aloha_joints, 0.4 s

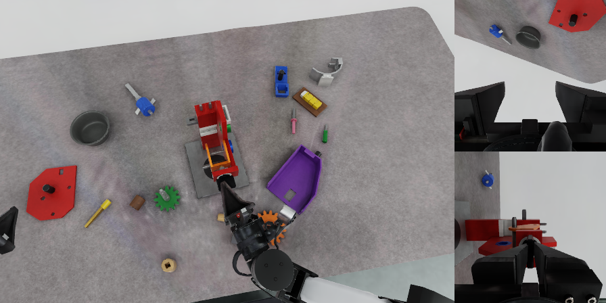R joints 54 99 31 68 38 90, 324 -22 173, 96 28 0, 0 0 100, 8. L joints 28 62 61 -42 30 0, 309 364 250, 79 -15 -60, -9 94 -34, 62. Camera 162 1 748, 38 -6 -92, -16 -99 0
[0.488, 1.077, 1.070, -0.731, 0.523, 0.002, 0.67, 0.949, 1.736, 0.537, 1.190, 0.668, 1.579, 0.08]

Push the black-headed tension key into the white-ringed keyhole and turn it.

[0.488, 1.077, 1.070, -0.731, 0.523, 0.002, 0.68, 0.947, 1.735, 0.538, 1.193, 0.666, 1.580, 0.27]
